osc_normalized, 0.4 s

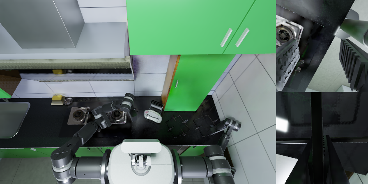R 339 -674 73, 0 -1 -100, 34 -94 1, 5. L 368 67 402, 0 1 -100, -91 -42 -1, 45. Camera -94 2 1419, 56 1 -83, 0 -100 -2

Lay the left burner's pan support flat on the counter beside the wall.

[0.000, -0.005, -0.076, 0.000, 0.000, 0.000, 1.00, 0.000, 0.000, 0.000, 0.000, 0.000, 0.000, -0.12]
